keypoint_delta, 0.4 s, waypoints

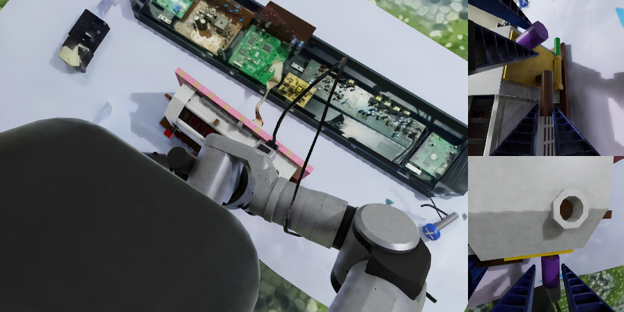R 42 884 62, 29 96 -1, 77 -24 -58, 36. L -17 923 117, 88 48 -3, -40 71 -58, 20. Camera 989, 0 98 18, 100 0 0

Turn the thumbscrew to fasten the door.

R498501507539489474483504516 L500500500502496503499503498
